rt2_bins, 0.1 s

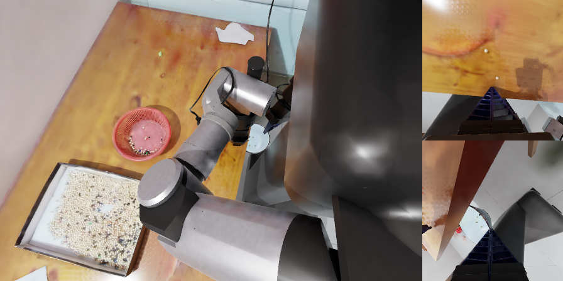R 24 -147 -53, 37 32 -87, -67 -56 -49, 3. L 125 -86 14, -2 -4 -100, 14 -99 4, 2. Camera 159 193 689, 7 -33 -94, -98 -20 0

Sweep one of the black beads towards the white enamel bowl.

0 128 128 128 128 128 128 255 123 127 128 127 131 128 250
